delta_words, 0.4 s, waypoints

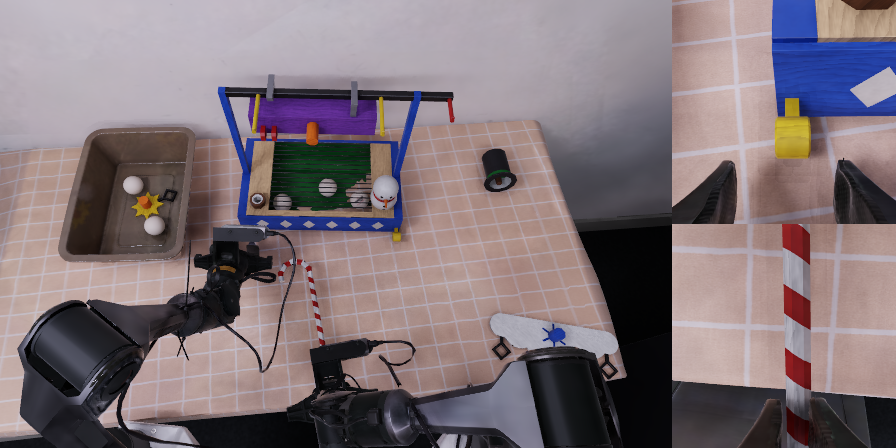R 8 798 53, -3 99 17, 98 0 19, 9. L -180 822 345, 0 66 75, 100 2 -2, 42. Camera 856, 2 90 43, 100 -2 0

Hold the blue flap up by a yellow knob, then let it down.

R close 9 L right 3 down 11 away 26 tipaway 1 tipright 1 open 1
